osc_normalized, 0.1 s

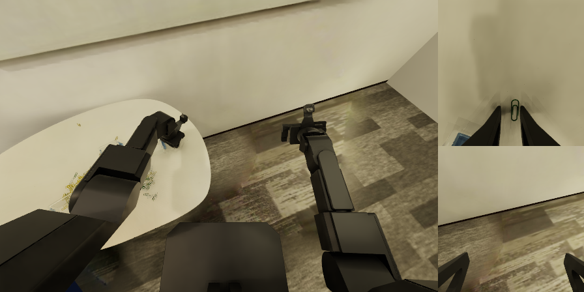R 602 -280 136, 82 -10 -56, -1 -99 16, 99. L 590 221 12, 1 -1 -100, -53 -85 0, 20. Base. Camera 220 26 659, 49 0 -87, 0 -100 0

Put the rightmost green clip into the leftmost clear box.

[0.000, 0.000, 0.000, 0.000, 0.000, 0.000, -0.97, 0.000, 0.000, 0.000, 0.000, 0.004, 0.005, 0.70, 0.000, 0.000, 0.000]
